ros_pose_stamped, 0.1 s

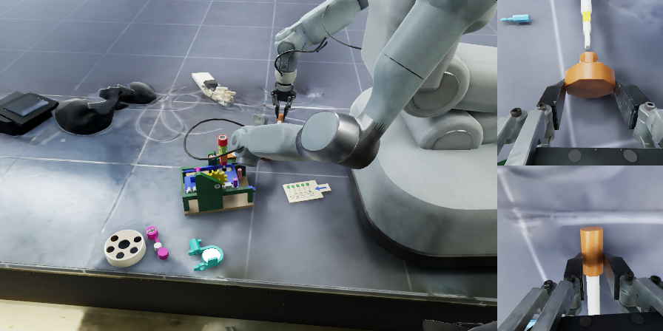R 223 -402 20, 4 4 -100, -96 28 -3, 22. L 290 -172 29, -20 -70 -69, -96 28 -1, 48. Camera 368 863 873, -1 -76 -65, -100 2 0
right_pose: {position: {x: 0.2234, y: -0.4018, z: 0.0196}, orientation: {x: -0.598, y: 0.801, z: 0.003, w: 0.029}}
right_gripper: {position: 0.0219}
left_pose: {position: {x: 0.2905, y: -0.1723, z: 0.0288}, orientation: {x: 0.550, y: -0.736, z: 0.239, w: 0.314}}
left_gripper: {position: 0.0476}

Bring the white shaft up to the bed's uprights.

right_pose: {position: {x: 0.2236, y: -0.4006, z: 0.0291}, orientation: {x: -0.598, y: 0.801, z: 0.005, w: 0.029}}
right_gripper: {position: 0.0000}
left_pose: {position: {x: 0.2912, y: -0.1682, z: 0.0379}, orientation: {x: 0.550, y: -0.736, z: 0.239, w: 0.314}}
left_gripper: {position: 0.0029}
